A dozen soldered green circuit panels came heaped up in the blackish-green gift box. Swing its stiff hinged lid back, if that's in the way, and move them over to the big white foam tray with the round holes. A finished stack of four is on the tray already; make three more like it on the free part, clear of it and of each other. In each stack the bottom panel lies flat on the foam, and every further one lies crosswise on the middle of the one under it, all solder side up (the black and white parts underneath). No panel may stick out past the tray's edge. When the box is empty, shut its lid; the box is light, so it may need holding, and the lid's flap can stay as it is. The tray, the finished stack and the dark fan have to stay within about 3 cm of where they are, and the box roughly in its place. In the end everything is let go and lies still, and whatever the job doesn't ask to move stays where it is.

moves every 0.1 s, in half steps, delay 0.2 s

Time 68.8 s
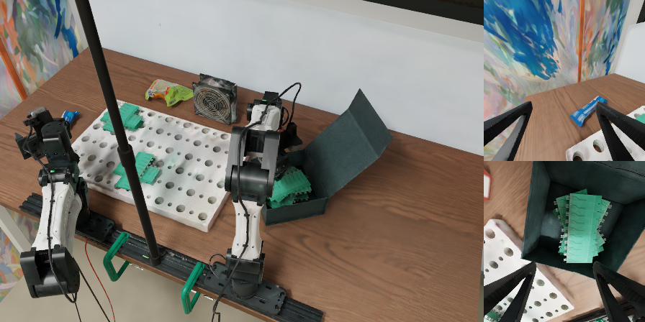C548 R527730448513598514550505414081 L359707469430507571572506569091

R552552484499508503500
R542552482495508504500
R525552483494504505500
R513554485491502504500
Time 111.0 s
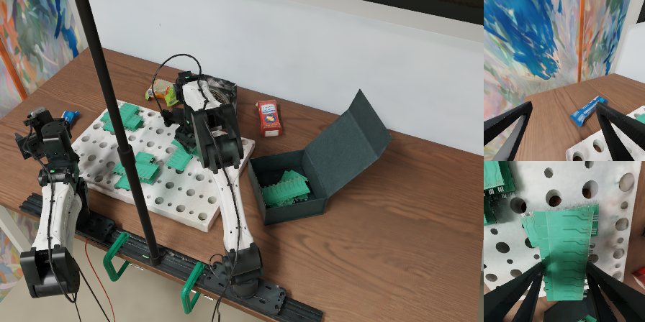C548 R469736476492599510552495585059 L359707469430507571572506569091

R456512519504484509490
R458508518505490511490
R459508517503492512490
R460506515503494510490
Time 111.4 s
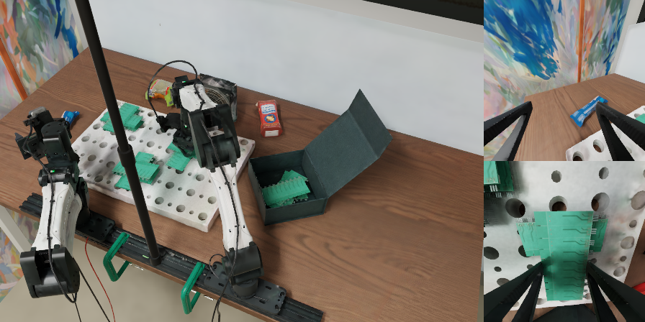C548 R466742479491599510543494590059 L359707469430507571572506569091

R461506512503494510490
R460504515503494510490
R460502515503494510490
R461500512503496510490
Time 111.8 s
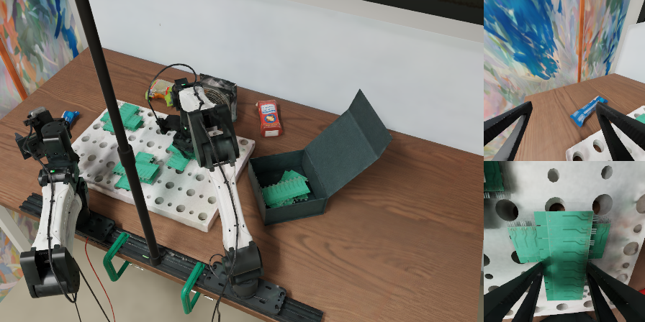C548 R466745480491599511542494591059 L359707469430507571572506569091

R462496509503496510490
R464490508503496512490
R464490508503496512490
R465490506503496510490
